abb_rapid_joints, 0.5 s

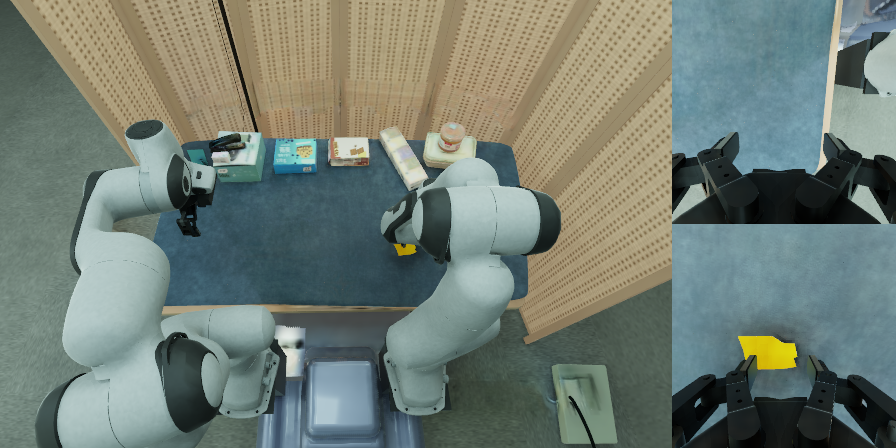R joints 18 3 -22 -162 5 165 -59, 368 -280 47, 0 0 -100, 9 -100 0, 52. L joints 6 -42 9 -152 7 110 55, 309 351 314, -2 1 -100, -100 -2 2, 85. Camera -187 -15 1138, 50 0 -87, -1 -100 0
T_ROB_R: MoveAbsJ [17.7,3.4,-21.6,-161.6,5.1,164.6,-58.6], vmax, fine, tool0;
T_ROB_R: g_MoveTo 52.0;
T_ROB_L: MoveAbsJ [6.4,-42.2,9.2,-152.3,7.4,109.6,55.2], vmax, fine, tool0;
T_ROB_L: g_MoveTo 84.9;

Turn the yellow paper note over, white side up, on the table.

T_ROB_R: MoveAbsJ [16.9,7.1,-19.3,-160.6,10.2,167.1,-62.0], vmax, fine, tool0;
